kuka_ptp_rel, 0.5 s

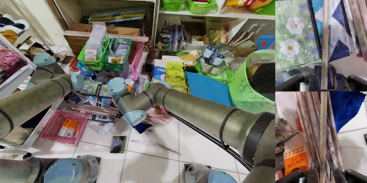R joints 128 -77 115 -131 -89 -34, 322 121 75, 1 4 -100, -95 31 0, 20. L joints 94 -86 122 -129 -88 -67, 440 480 91, 2 4 -100, -95 31 0, 26. Camera 77 0 750, 51 6 -86, 7 -100 -3

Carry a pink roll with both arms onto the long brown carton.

R: PTP_REL {A1 0.05, A2 -0.09, A3 0.07, A4 -0.15, A5 -0.09, A6 0.04}
R: GRIP(3.5)
L: PTP_REL {A1 0.00, A2 0.00, A3 0.18, A4 -0.19, A5 0.00, A6 0.00}
L: GRIP(2.9)
